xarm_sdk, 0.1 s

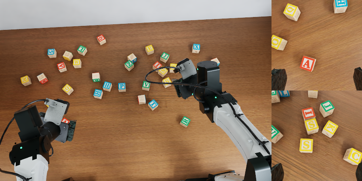R 387 -165 150, 68 26 -69, 42 -90 8, 68. L 250 271 137, 56 -14 -82, -32 -95 -6, 79. Camera 36 15 924, 37 -1 -93, -5 -100 -1
right.set_servo_cartesian([386.7, -164.8, 150.0, 173.8, -46.1, 29.6])
right.set_gripper_position(573)
left.set_servo_cartesian([249.5, 271.1, 137.4, -176.0, -34.8, -20.7])
left.set_gripper_position(669)

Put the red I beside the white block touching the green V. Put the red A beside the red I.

right.set_servo_cartesian([427.1, -140.6, 144.8, 174.2, -39.5, 35.7])
right.set_gripper_position(507)
left.set_servo_cartesian([263.5, 281.1, 137.8, -173.7, -25.1, -27.7])
left.set_gripper_position(629)
